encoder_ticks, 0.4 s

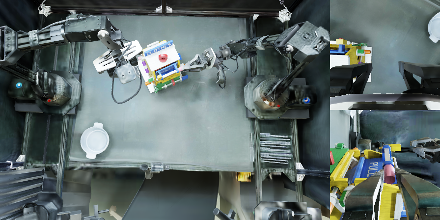R joints -42 8 53 -70 -81 -67, 68 -84 194, -46 89 1, -3 -3 100, 14. L joints 9 -6 -3 -14 92 68, 10 124 296, -23 -13 -97, -48 88 0, 43. Camera -267 -11 1064, 19 0 -98, 2 -100 1
1572,2137,2652,1257,1126,1291,14,2152,1979,2018,1891,3092,2818,43

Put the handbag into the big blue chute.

1570,2141,2646,1258,1126,1300,0,2151,1984,2018,1892,3091,2822,42
